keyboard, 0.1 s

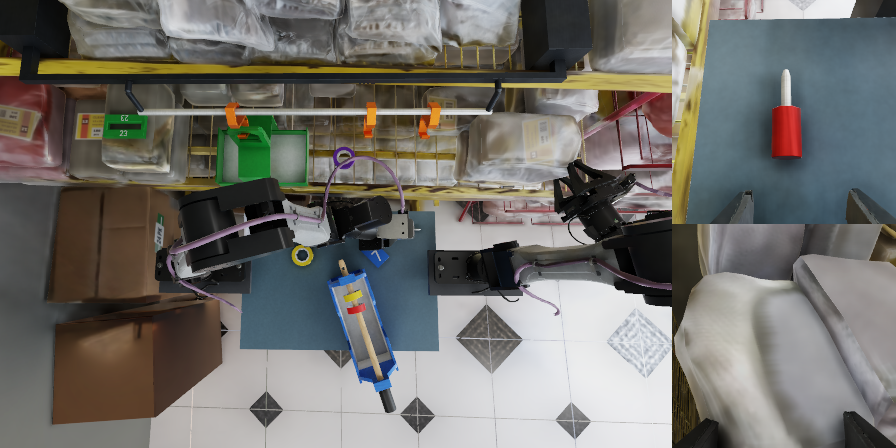R 454 663 190, -33 27 91, 8 96 -26, 47. L 123 810 87, 68 73 -1, 0 -1 -100, 37. Camera 775, -2 99 13, 100 2 0

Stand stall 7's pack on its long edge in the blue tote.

R> a1 f1 w3 x1 L> f1
